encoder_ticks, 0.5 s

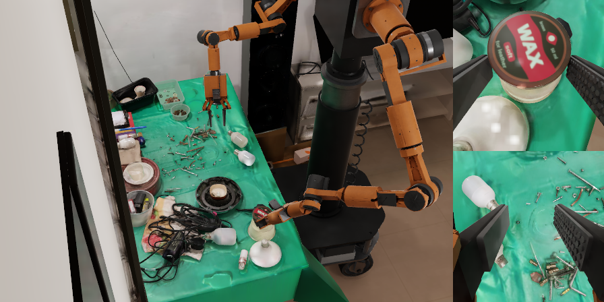R joints 125 -82 -111 -65 43 87 -68, 432 -113 155, 3 44 -90, 100 -9 -1, 44. L joints -77 -47 129 -101 -52 32 44, 344 329 88, 25 -54 -80, -91 -42 0, 68. Torso joints 90. Base. Camera 703 1500 1616, -13 -70 -70, -98 19 0
3471,1112,782,1312,2534,3033,1270,44,1173,1514,3520,900,1453,2408,2551,68,90,0,0,2048

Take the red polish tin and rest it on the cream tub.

3471,1112,782,1312,2534,3033,1270,44,1171,1508,3529,925,1448,2396,2565,61,90,0,0,2048
